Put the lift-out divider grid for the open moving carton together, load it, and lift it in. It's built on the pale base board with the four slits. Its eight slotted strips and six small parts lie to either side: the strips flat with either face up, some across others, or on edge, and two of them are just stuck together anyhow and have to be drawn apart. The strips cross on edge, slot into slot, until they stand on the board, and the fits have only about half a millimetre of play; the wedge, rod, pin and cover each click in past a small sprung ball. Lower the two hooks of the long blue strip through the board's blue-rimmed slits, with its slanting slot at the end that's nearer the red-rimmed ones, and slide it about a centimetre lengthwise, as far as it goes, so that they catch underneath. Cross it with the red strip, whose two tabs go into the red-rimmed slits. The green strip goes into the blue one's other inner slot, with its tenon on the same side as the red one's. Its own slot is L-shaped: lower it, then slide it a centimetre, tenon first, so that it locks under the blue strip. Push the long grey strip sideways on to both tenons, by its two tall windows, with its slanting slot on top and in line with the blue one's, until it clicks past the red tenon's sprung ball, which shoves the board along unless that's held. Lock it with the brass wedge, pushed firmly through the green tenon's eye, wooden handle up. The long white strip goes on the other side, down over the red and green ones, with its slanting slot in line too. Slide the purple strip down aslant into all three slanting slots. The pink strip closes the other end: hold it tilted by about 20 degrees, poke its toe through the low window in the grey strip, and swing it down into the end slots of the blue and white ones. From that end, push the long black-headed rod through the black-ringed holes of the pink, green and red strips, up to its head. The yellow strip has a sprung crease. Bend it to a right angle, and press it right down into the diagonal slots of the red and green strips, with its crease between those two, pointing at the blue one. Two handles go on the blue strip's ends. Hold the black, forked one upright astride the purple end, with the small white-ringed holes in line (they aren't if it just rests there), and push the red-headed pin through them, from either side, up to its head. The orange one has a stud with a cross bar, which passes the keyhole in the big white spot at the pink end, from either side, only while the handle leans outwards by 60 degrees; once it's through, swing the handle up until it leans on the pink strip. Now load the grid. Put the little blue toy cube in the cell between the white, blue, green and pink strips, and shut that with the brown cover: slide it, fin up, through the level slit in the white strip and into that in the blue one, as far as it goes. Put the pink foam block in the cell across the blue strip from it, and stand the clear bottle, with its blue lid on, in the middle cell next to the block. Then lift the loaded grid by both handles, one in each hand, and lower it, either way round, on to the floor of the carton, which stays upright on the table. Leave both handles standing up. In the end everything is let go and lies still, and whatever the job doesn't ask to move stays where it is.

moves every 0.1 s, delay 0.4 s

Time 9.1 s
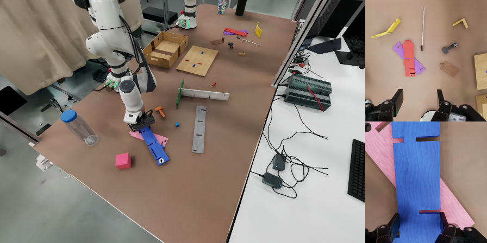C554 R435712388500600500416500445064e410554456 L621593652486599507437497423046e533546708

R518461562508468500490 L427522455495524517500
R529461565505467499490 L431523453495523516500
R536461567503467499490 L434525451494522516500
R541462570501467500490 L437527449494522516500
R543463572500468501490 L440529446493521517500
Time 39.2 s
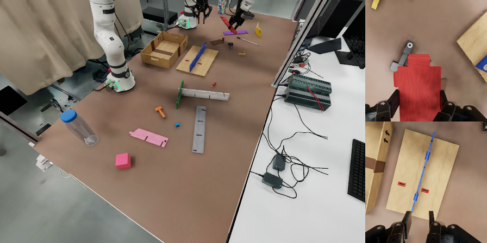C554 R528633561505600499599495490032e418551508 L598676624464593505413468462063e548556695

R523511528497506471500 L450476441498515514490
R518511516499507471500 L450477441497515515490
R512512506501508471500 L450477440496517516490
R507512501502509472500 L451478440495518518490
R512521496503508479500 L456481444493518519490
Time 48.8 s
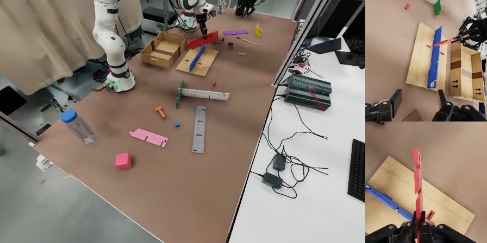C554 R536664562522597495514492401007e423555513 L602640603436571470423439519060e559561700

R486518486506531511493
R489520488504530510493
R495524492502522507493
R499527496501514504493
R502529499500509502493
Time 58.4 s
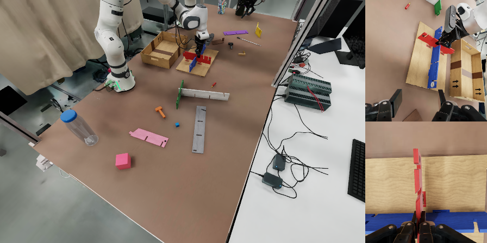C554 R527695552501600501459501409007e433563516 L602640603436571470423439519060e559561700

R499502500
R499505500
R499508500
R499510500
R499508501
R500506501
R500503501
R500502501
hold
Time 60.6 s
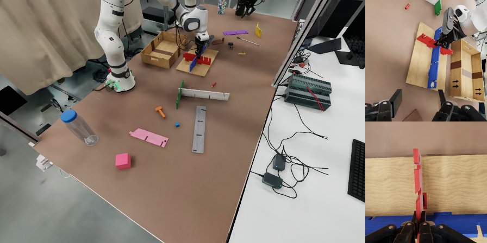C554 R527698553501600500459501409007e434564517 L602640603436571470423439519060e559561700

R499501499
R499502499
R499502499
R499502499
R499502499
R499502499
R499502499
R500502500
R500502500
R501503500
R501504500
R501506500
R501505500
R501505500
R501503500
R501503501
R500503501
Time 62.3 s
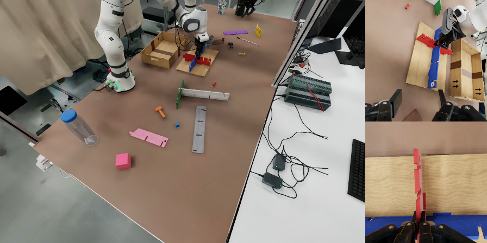C554 R526699552501600501459501409007e434564517 L602640603436571470423439519060e559561700

R500503501
R500502501
R500502501
R501501501
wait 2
R501500500500500500519
R501500500500500500519
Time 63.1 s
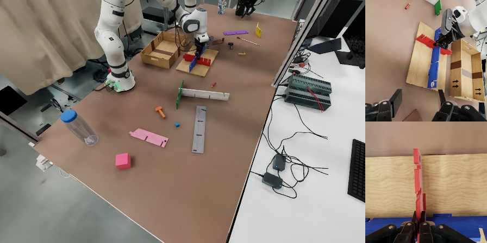C554 R526700552501600501459501409007e435565517 L602640603436571470423439519060e559561700

R501500501500500500519
R501499500500500500510
R502498500
R502498500
R502498500
hold
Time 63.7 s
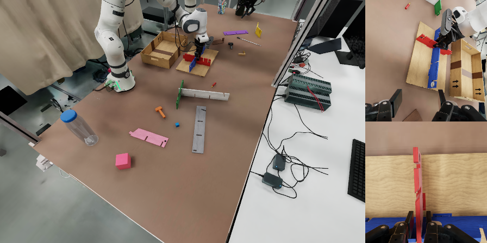C554 R526700552501600500460501409025e435565517 L602640603436571470423439519060e559561700

hold
hold
hold
hold
R499483499
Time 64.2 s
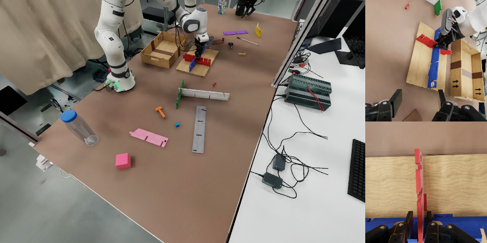C554 R527700553502600501460501409026e434564517 L602640603436571470423439519060e559561700

R499466499
R495454491499507501506
R490447481499514501506
R481450462499523500505
R473456448499528500500
R463465433498530500500
R456470424498530501500
R452475419498529501500
R451478418499528500500
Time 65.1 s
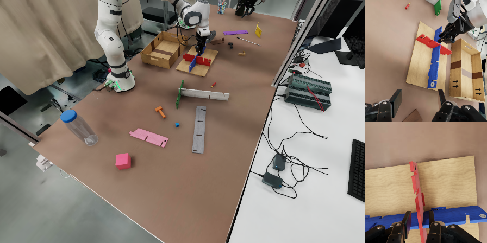C554 R528686548501600502447502415032e429559512 L602640603436571470423439519060e559561700

R452481417499527500500
R453484418499526500500
R456488419500525499500
R457491421500525499500
R458495422500526499500
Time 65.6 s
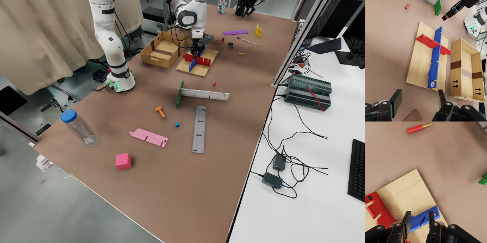C554 R519677519500600501420500440032e417550500 L602640603436571470423439519060e559561700

R460497423499526499500
R459502425499527499500
R459506427499528498500
R459513437499530498500
R459518446499531498500
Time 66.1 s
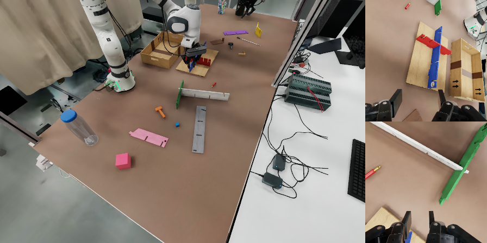C554 R506673483499600501404499472032e405545486 L602640603436571470423439519060e559561700

R464530466499525498500
R469540481498518498500
R479532495498510499500
R487522501498506500500
R494511503499503499500
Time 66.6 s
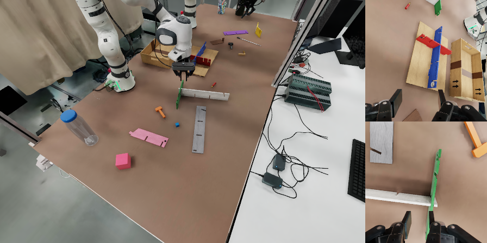C554 R494678457499600502400499508032e399544481 L602640603436571470423439519060e559561700

R498505503
R498504503
R497504504
R497503504
R498502503
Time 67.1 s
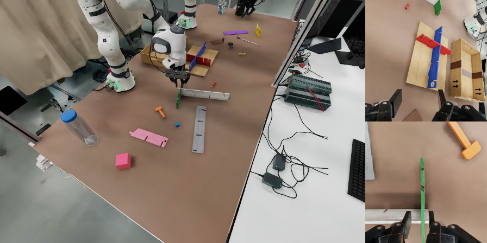C554 R489685454499600501401499516032e401544480 L602640603436571470423439519060e559561700

R499500502
R500499502
R500498502
R500498501
hold
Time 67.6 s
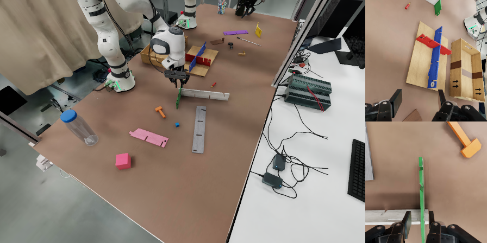C554 R488687455500600500402500517032e401544480 L602640603436571470423439519060e559561700

hold
hold
hold
hold
hold
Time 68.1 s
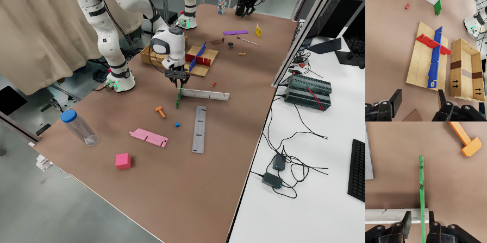C554 R489686456501600500402501517032e400544480 L602640603436571470423439519060e559561700

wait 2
R500517500
R500534500
R500543500
R501548498
R503542496
R505535495
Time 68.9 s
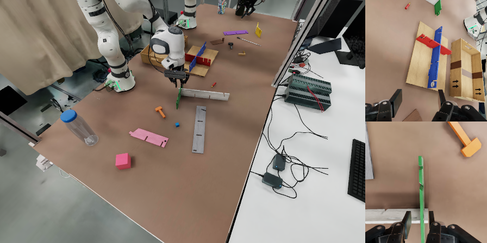C554 R488688456501600501402501518032e402545481 L602640603436571470423439519060e559561700

R506526496
R507520496
R507514495
R507510495
R506507494
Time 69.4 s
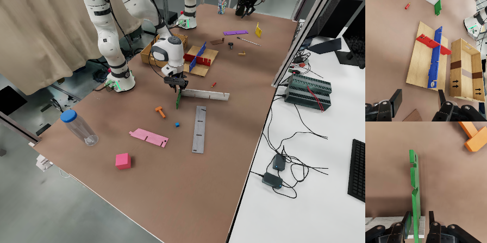C554 R487700457501600501402501518032e412547484 L602640603436571470423439519060e559561700

R506506495
R506506495
R506506495
R505506495
R503505495
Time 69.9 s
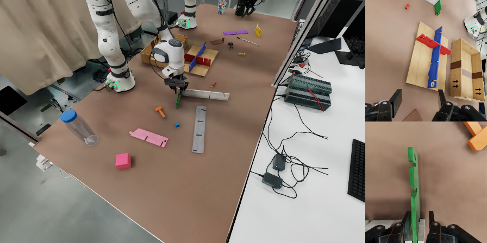C554 R487702457500600500402500518032e416548485 L602640603436571470423439519060e559561700

R502503497
hold
hold
R500498501
R499498501
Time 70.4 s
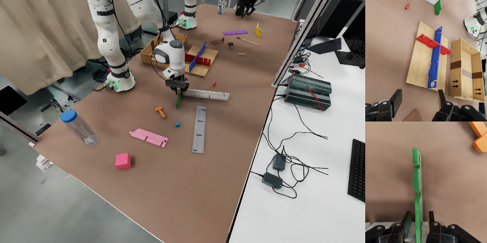C554 R488704455500600500401500517032e418549485 L602640603436571470423439519060e559561700

R499498501
R499498501
R499498501
R499498501
R499498501
R499498501
R499498501500500500468
R499499501500500500468
R499499501500500500470
R498500501500500500480
R498500501500500501489
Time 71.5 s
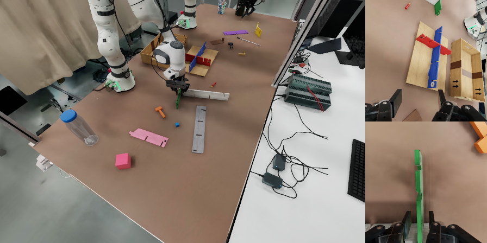C554 R489704455501600500401501517030e419550486 L602640603436571470423439519060e559561700

R498500501500500501493
R498500501500500501493
R498500501500500501493
R498500501
R498500501
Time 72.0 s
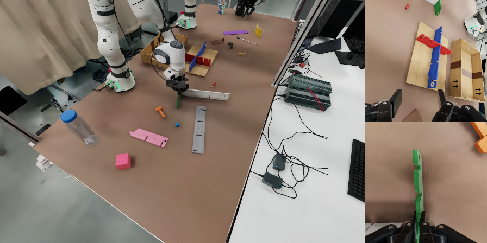C554 R489704455501600500401501517007e419549485 L602640603436571470423439519060e559561700

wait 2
R499494500
R499489500
R500484501
R502481502
R502479502
R503479502
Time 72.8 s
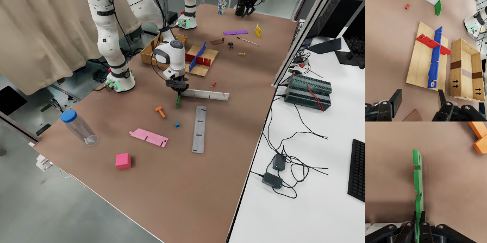C554 R488703455500600500401500517007e418549485 L602640603436571470423439519060e559561700

R503479502
R502479503
R502479503
R502480503
R503480502
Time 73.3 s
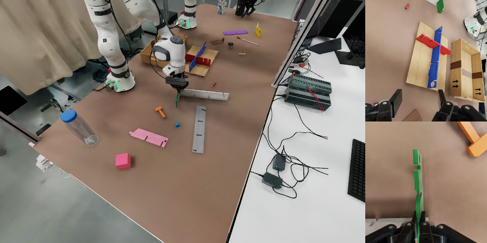C554 R488697455499600500401499517007e412547483 L602640603436571470423439519060e559561700

R503480502
R503480501
R503479500
R503484499
R504489498
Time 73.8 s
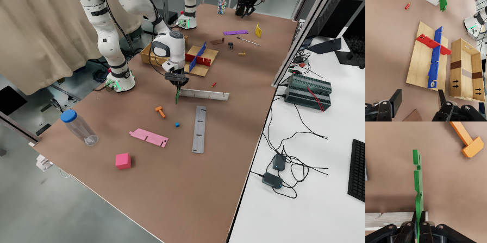C554 R488690455499600500401499517007e404545481 L602640603436571470423439519060e559561700

R504494498
R504497497
R503499497
R503499497
R503499497
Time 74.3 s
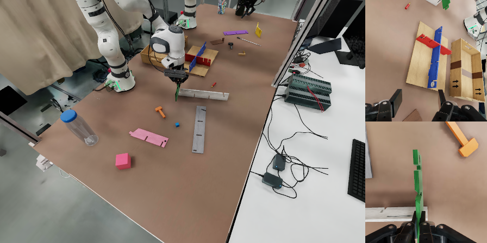C554 R488685456500600501401499516007e399544480 L602640603436571470423439519060e559561700

R504499498
R504499498
R504499499
R503500499
hold
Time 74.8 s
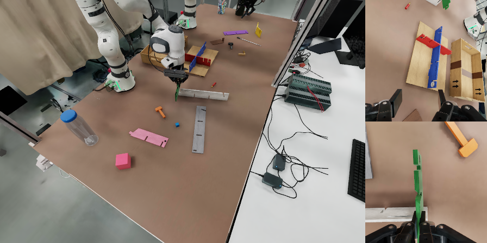C554 R487685456500600501401500517007e398544480 L602640603436571470423439519060e559561700

hold
hold
hold
hold
hold
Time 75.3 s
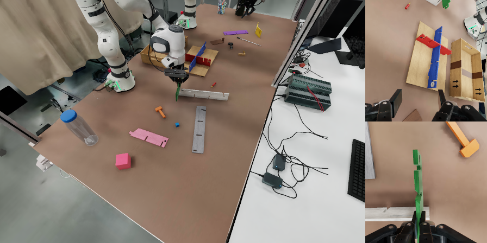C554 R488684455500600500401500517007e399544480 L602640603436571470423439519060e559561700

hold
hold
hold
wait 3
R511489512500492499493
R522478523500484499493
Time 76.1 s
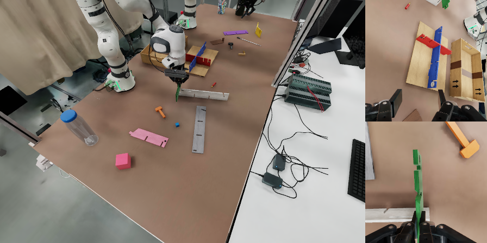C554 R488685455500600500401500517007e399544480 L602640603436571470423439519060e559561700

R531470544500476500493
R535466561501472500493
R534467574501471500493
R531470580502473500493
R528474581502475500493
R528476581503476501493
R529480580503477501493
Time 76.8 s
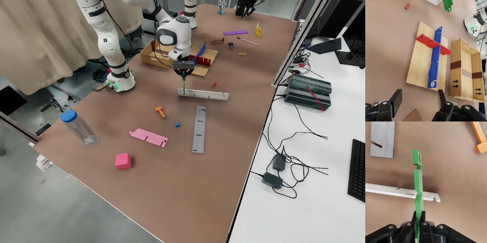C554 R498678467500600499400500496007e400544482 L602640603436571470423439519060e559561700

R531483580502478501493
R534488580501478501493
R535490580501478502493
R537493581501478502493
R539494580501478502493
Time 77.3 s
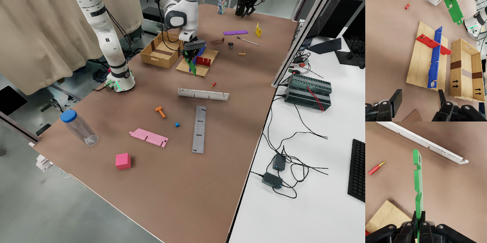C554 R509667499502600500406501466007e402544488 L602640603436571470423439519060e559561700

R540496581501478502493
R541498581501478502493
R542502582501476502493
R543506582501475501493
R542513579501472501493
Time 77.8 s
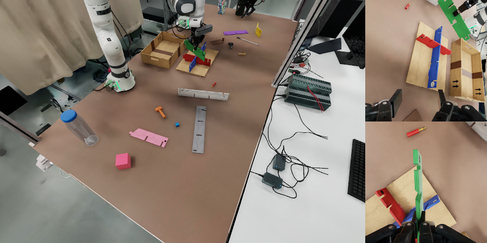C554 R521663533502600500419501441007e414549499 L602640603436571470423439519060e559561700

R541520576501471501493
R534529561501473501493
R529535548501476501493
R521534529501484501493
R515529516501490501493
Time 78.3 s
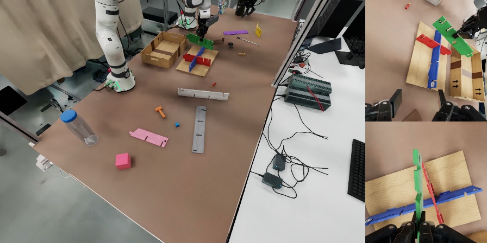C554 R532664560502600501438502421007e427557510 L602640603436571470423439519060e559561700

R511523508501494500493
R509518506501496499493
R508510505502497498493
R507504505502497498493
R506499504502497498493
